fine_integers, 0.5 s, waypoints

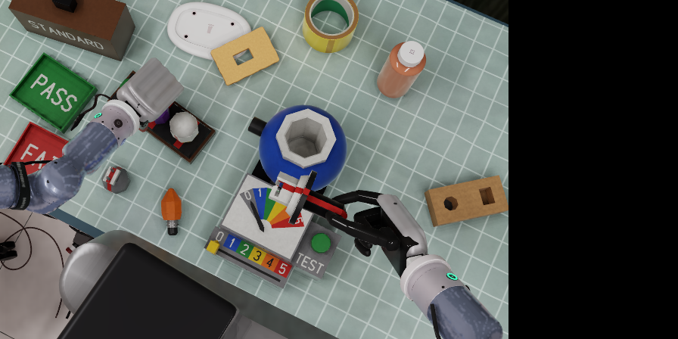R 395 -66 295, -4 100 1, 70 3 -71, 25, tips -13 72 144, -28 112 142, -27 76 81, -46 83 80, -63 89 75. L 456 282 51, -6 -4 -100, 98 -18 -5, 52, tips 14 57 146, 28 125 143, 26 80 79, 43 81 74, 61 89 69. Camera 230 -36 1109, 19 10 -98, 47 -88 0
39483,-6632,29463,-14627,-6272,-5805,2515,-1261,7242,14446,-2809,11212,14238,-2726,7636,8126,-4588,8261,7964,-6348,8887,7476,45649,28158,5068,-24120,-20051,1102,5239,1362,5698,14557,2820,12517,14332,2595,7955,7898,4323,8146,7418,6109,8897,6910

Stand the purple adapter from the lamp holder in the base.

39487,-6655,29436,-14632,-6276,-5802,0,-1271,7196,14463,-2805,11151,14211,-2726,7636,8126,-4588,8261,7964,-6348,8887,7476,45584,26926,13701,-25790,-17901,872,6005,1364,5617,14570,2815,12643,14355,2595,7955,7898,4323,8146,7418,6109,8897,6910
